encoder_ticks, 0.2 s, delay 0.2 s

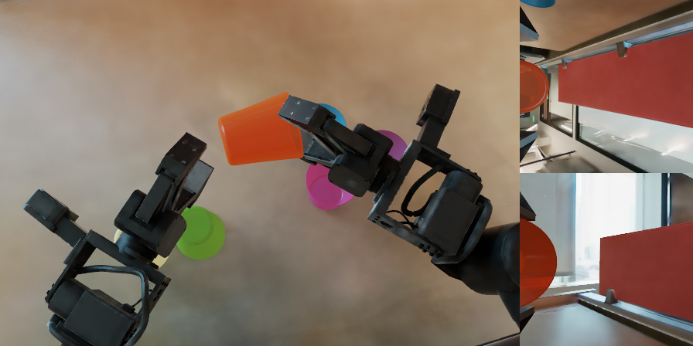R joints 21 -16 9 -124 -104 28 -8, 376 -30 263, 70 71 -1, 0 -1 -100, 79. L joints 26 20 -1 -126 108 32 5, 361 73 262, 71 -71 0, 0 0 100, 82. Camera 158 53 869, 26 -6 -96, -24 -97 0
2283,1861,2154,636,860,2366,1959,79,2339,2275,2035,613,3280,2413,2106,82

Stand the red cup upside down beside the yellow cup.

2282,1861,2154,636,859,2366,1961,67,2329,2255,2003,610,3252,2399,2116,83
